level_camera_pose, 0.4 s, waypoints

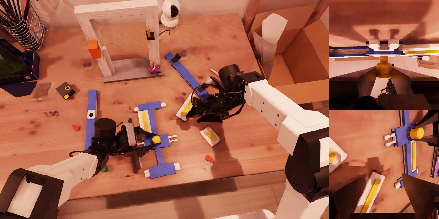R 107 677 266, -64 76 -12, -77 -64 0, 58. L -26 709 197, 91 35 22, -22 -3 97, 26. Camera 752, 0 91 40, 100 0 0
R527669316436576488423436500058 L493677299591535522478497597026

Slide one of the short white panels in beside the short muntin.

R532671321442580486421448532059 L493681298590539520478501597000
